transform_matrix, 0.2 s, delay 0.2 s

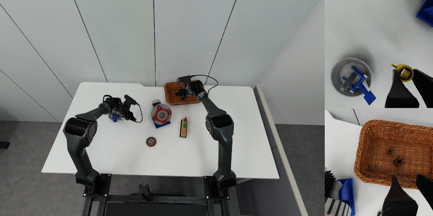R 535 -162 147, 46 12 -88, 29 -96 2, 37. L 384 189 94, 19 -16 -97, -60 -80 1, 28. Camera -117 -13 1014, 52 -1 -85, 2 -100 2
right matrix: 0.838 0.287 0.463 0.535 0.261 -0.958 0.121 -0.162 0.479 0.019 -0.878 0.147; gripper: 0.037
left matrix: 0.774 -0.604 0.190 0.384 -0.582 -0.797 -0.160 0.189 0.248 0.013 -0.969 0.094; gripper: 0.028

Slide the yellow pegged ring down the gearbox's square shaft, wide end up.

right matrix: 0.797 0.478 0.369 0.422 0.448 -0.878 0.169 -0.104 0.405 0.030 -0.914 0.143; gripper: 0.038
left matrix: 0.945 0.220 0.242 0.410 0.215 -0.975 0.049 0.256 0.247 0.006 -0.969 0.127; gripper: 0.000
